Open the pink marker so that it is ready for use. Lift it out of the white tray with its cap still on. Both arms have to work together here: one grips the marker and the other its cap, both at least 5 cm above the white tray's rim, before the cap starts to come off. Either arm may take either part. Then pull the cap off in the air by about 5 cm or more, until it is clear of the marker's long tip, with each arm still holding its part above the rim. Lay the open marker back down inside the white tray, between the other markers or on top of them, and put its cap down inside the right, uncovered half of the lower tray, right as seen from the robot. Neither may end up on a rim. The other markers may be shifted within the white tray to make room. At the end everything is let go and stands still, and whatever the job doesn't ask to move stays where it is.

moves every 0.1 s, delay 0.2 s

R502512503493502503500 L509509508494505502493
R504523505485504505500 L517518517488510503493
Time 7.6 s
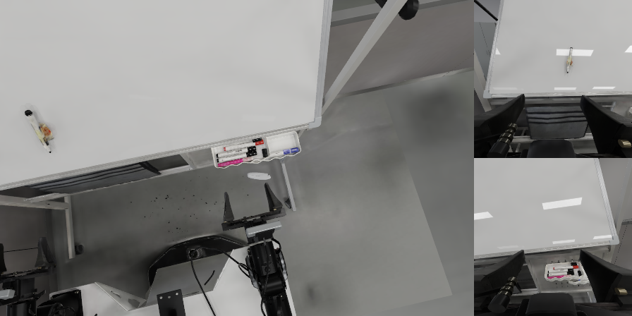C578 R499695267474507596596515525100 L362691238485501599599499515100

R507532506479506507500 L525522522485514505490
R508535506477507507500 L529520523485516507493
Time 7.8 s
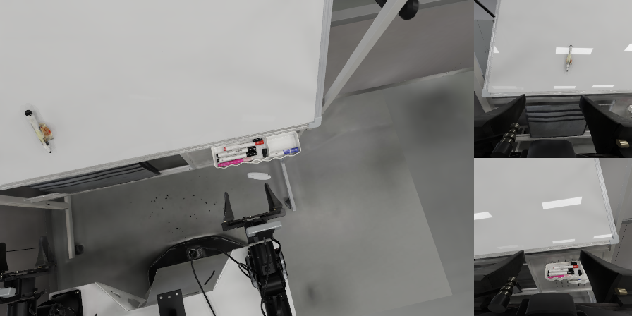C578 R499698268476514596596520521100 L365696241491511599600501508092

R508532505478508508500 L532518523487517508490
R508529504479509508500 L535516524489517508492
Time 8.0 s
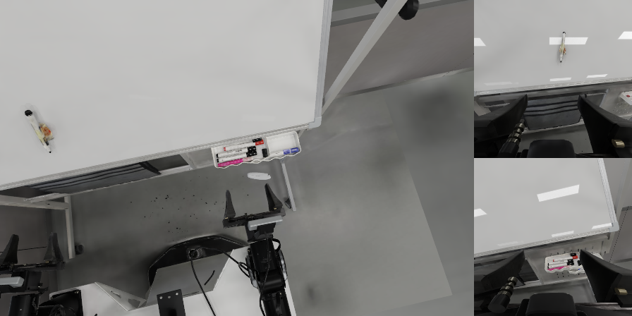C578 R501705269479526594596526514100 L369702244500523597600505499085

R508526503480510509500 L540511525492518508489
R508524502480510509500 L543507527494519508492
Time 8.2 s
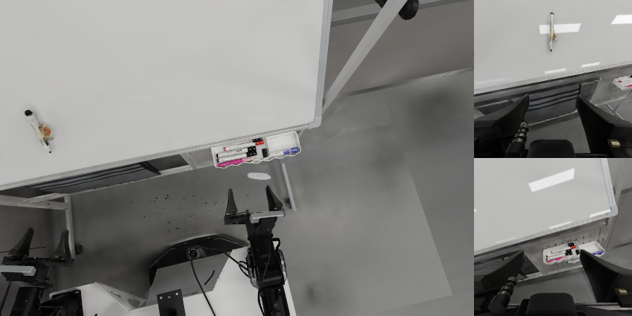C578 R502709269481535592595530508100 L374707246507531595599508490080

R507521501481510509500 L547503530496519507488
R507518501481511509500 L551501532497519505491
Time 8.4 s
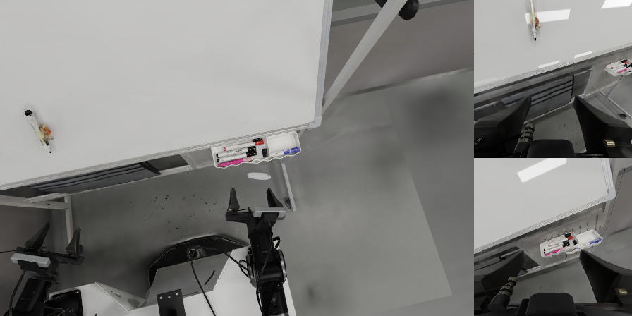C578 R503715269484546588594535498100 L380713248516540590596513477073

R507515502482511508500 L557503532499520505487
R507514502482512508500 L562505532500521504491
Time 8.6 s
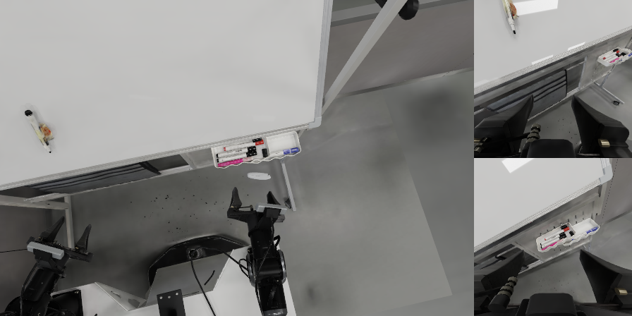C578 R504719268487555583591539489100 L387717252523547585593515467064

R506514501482512508500 L565507532502521502488
R506514501482513509500 L567507531504520501491
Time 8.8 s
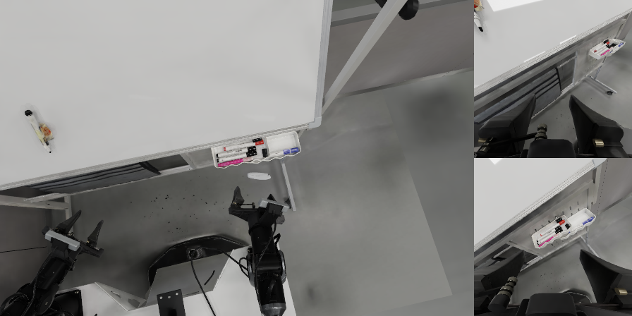C578 R505723268490565575587542476100 L398724256532555577586518452054

R506513501481513508500 L569507530505519499488
R506513502481513507500 L569507529506518498491
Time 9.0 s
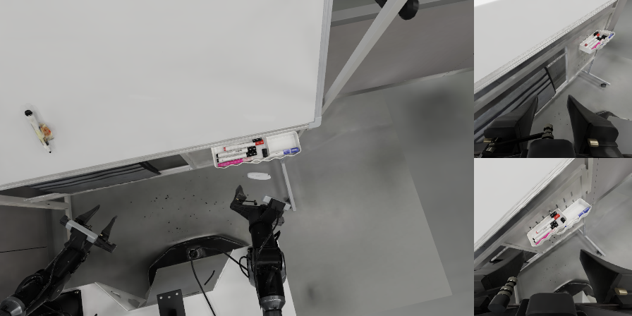C578 R506725268491572569582544464100 L408729259539558572579519442046

R505512502482513507500 L570506529508517497488
R505512503482513507500 L571505528509516496491
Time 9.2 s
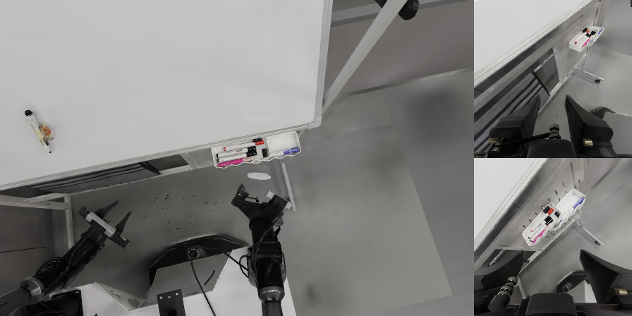C578 R507727268492577563578544456100 L415733261544559568574519436040

R505512504482513507500 L572503529510515494490
R505512505481514508500 L572500529511514493493
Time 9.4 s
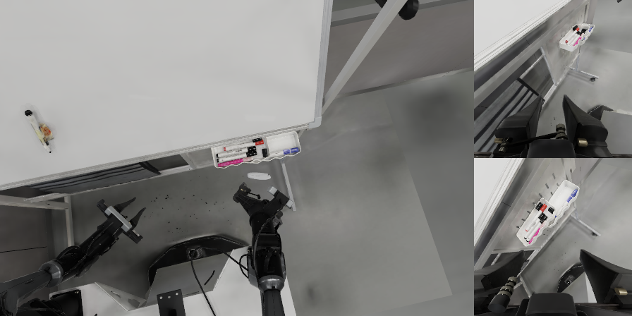C578 R508730269494584554571542444100 L428740265551559563567519428030

R504512506481515508500 L574496530513514491500
R503512507481515509500 L575492531515513490500
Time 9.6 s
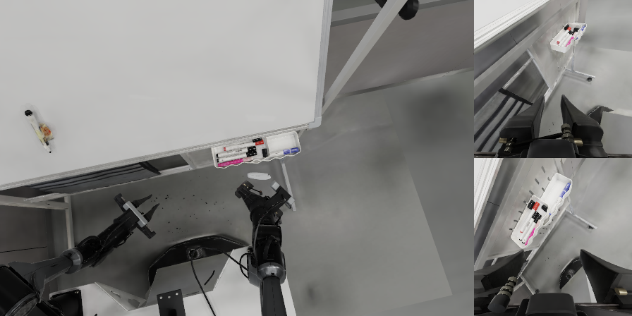C578 R508731270494587548567539437100 L435745267554559560562520424026

R502513509481515509500 L576485534517512488500
R502513511481515509500 L577478536518511486500
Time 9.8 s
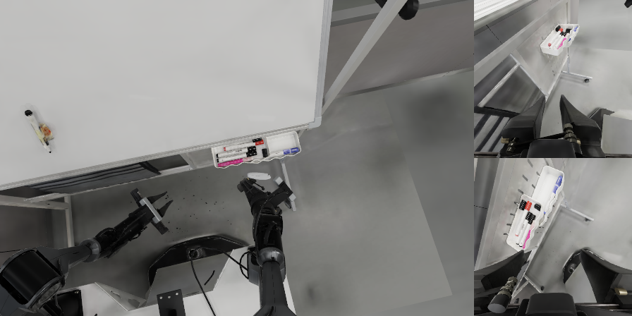C578 R509733273494591540559536428100 L445751270560556557557521420025

R501515514481516509500 L574469538519510485500
R501515517481516509500 L572461538520509484500
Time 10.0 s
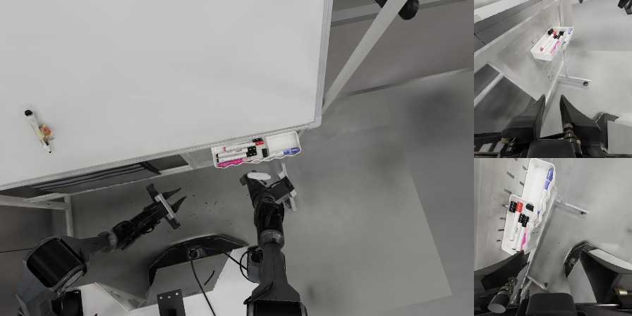C578 R510737276493595529548529417100 L458756276566550556551524418025

R501515518482515509500 L564451537519507484500
R500515519483514509500 L557444535519505483500
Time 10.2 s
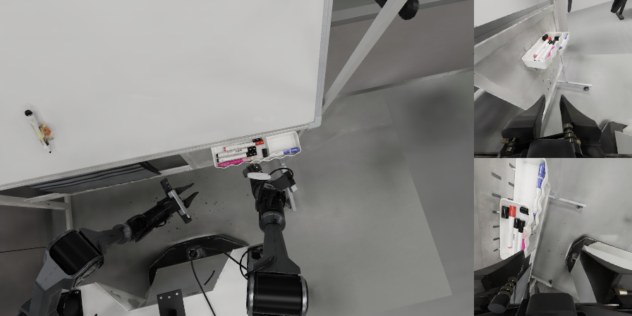C578 R511740280492597523541525412100 L465758279570546555549526417025

R499513516485512508500 L551438533518504483500
R498510512487510508500 L547434532518504484500
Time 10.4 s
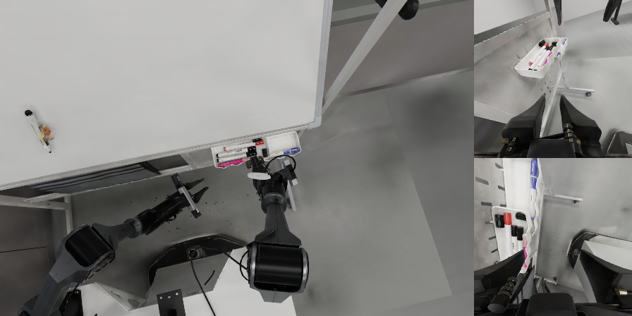C578 R512743285490598517532519407100 L472759283573540555547529417025

R498506509489508507500 L536435524516503486500
R497504507490506506500 L527436518513502488500
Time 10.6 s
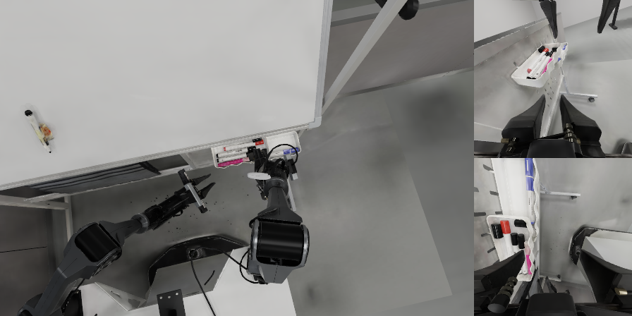C578 R513747290488599513526515405100 L477759287575535556547531417025

R496499501492503505500 L521438513511501489500
R496494495494501504500 L519437512510501489500
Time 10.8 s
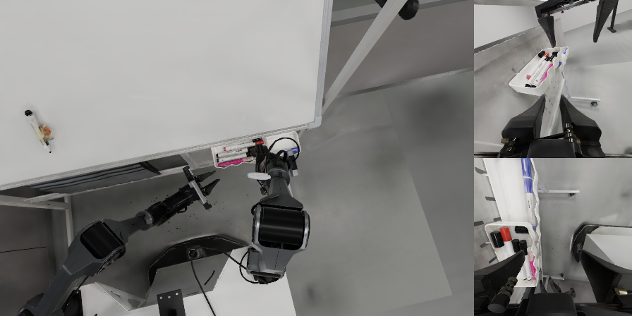C578 R513749293487599510521512403100 L479759288576533556546532418025

R496491491495500504500 L519436512510501489500
R495490491496500503500 L519436513510501489500
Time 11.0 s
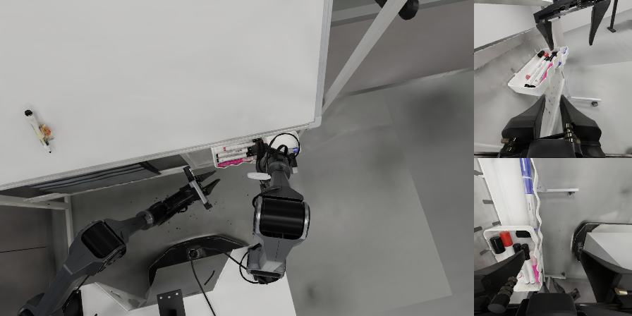C578 R513750294486599508520511403100 L479759288576533556546532417025

R495490491496499503500 L516441511509500490500
R495490491496499503500 L512452508507500492500
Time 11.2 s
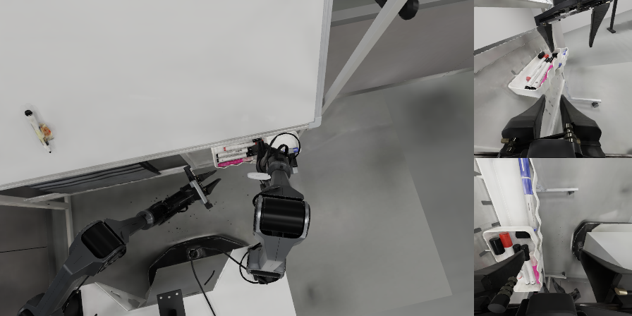C578 R513750294486599508519511402100 L480756289577529556547533418025

R495491492496499503500 L506467507505499494500
R496492494497499502500 L502482505503499497500
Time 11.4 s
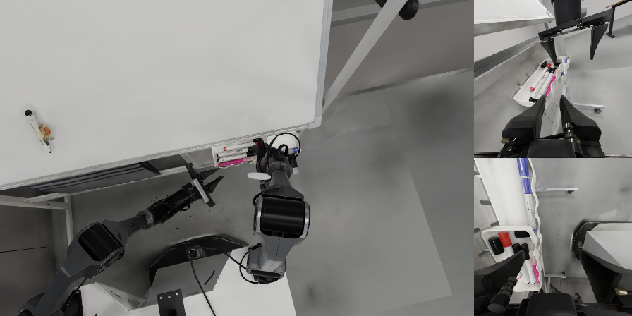C578 R513750293485599507519510402100 L483748290579524556547535419025

R497495495 L499495502
R499498496 L498500501
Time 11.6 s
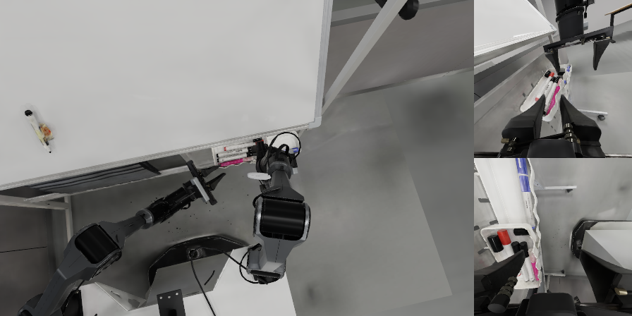C578 R512749292484599505519509402100 L484744291580520557548535420025

R500499498
hold
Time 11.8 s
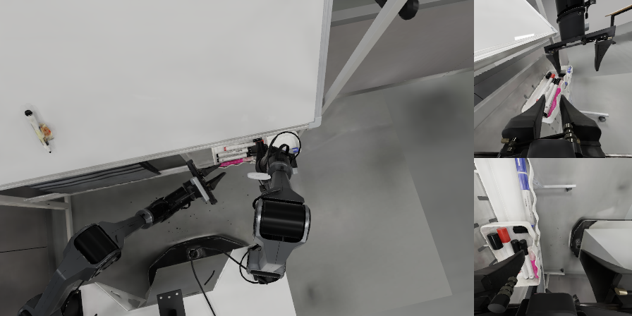C578 R512748292483598505519508402100 L484744291580520557549535420025

hold
hold
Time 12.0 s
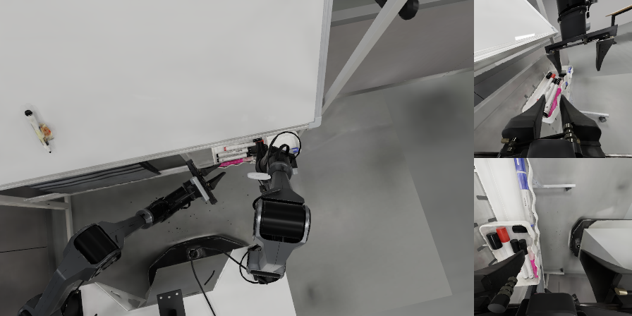C578 R512748291483598504519508402100 L484744291579520558549535420025

hold
R500509502501500500500
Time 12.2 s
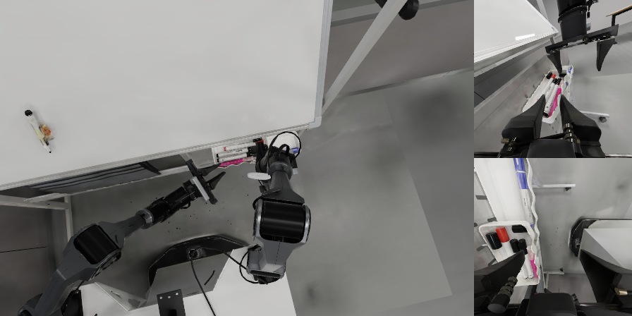C578 R512748291483598504519507402100 L484744291579520558549535420025

R501518505502500500500
R501523504
R501526502
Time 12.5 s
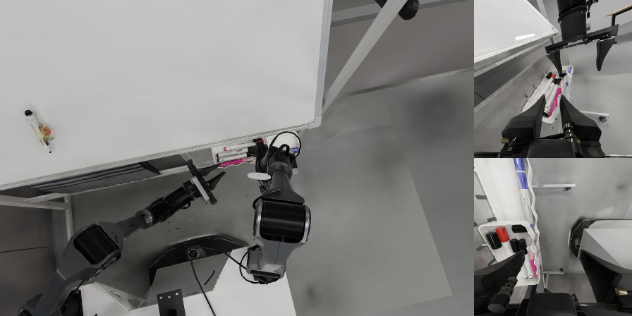C578 R512749292483598505520508402100 L484744291579520558549535420025

R501523499
R500521499
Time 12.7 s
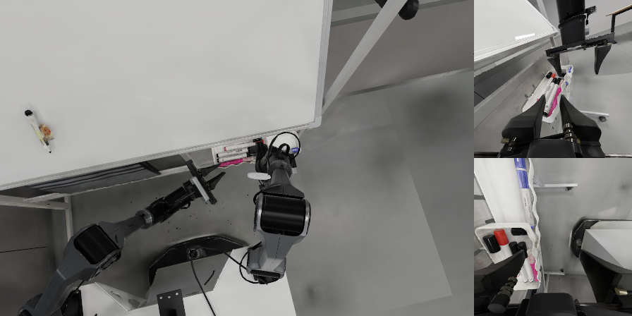C578 R512753293483598506520509402100 L484744291579520558549535420025

R499515498
R498510497
